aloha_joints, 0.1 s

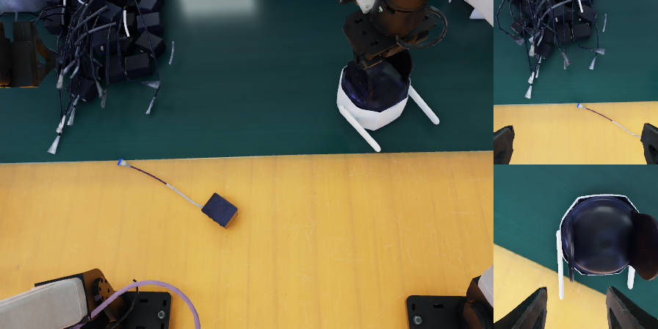R joints 20 110 102 -74 -1 -8, 369 -141 177, 12 6 -99, 47 -88 0, 41. L joints 13 74 91 -78 7 11, 279 323 320, 51 0 -86, -1 -100 0, 90. Camera -12 -15 690, 37 11 -92, 2 -99 -11
[0.227, 1.289, 1.594, -1.359, 0.119, 0.200, 1.00, 0.351, 1.926, 1.786, -1.300, -0.020, -0.135, 0.46]

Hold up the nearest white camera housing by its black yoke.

[0.227, 1.289, 1.594, -1.359, 0.119, 0.200, 1.00, 0.367, 1.963, 1.816, -1.312, -0.019, -0.146, 0.45]
